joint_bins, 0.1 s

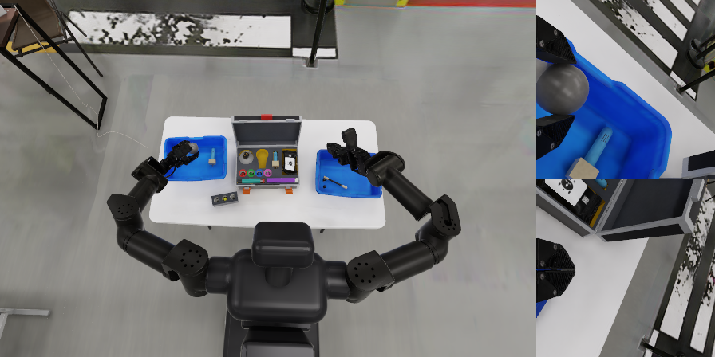R joints -77 -67 86 -102 -84 30 -5, 569 -233 201, 61 37 -71, 52 -86 0, 0. L joints -67 65 -95 -69 45 -1 -15, 581 436 89, 68 -24 -69, -64 -64 -42, 58. Camera 26 19 1330, 31 2 -95, 5 -100 0

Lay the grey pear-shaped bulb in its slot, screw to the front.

128 128 128 128 128 128 128 0 124 133 131 105 141 150 142 108
